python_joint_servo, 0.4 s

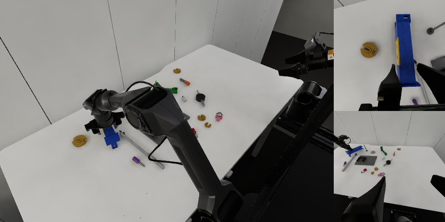R joints 7 0 -27 1 63 0, 109 -280 276, 85 12 -52, 13 -99 -2, 100. L joints 2 131 -97 -13 42 28, 515 297 74, 33 -10 -94, -29 -96 0, 59. Camera -30 517 686, 50 -52 -69, -72 -69 0
right.servo_j([0.129, -0.006, -0.476, 0.009, 1.098, -0.005])
right.gripper.move(0.100)
left.servo_j([0.039, 2.293, -1.691, -0.225, 0.725, 0.483])
left.gripper.move(0.059)

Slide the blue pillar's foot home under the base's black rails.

left.servo_j([0.032, 2.324, -1.701, -0.233, 0.701, 0.490])
left.gripper.move(0.058)
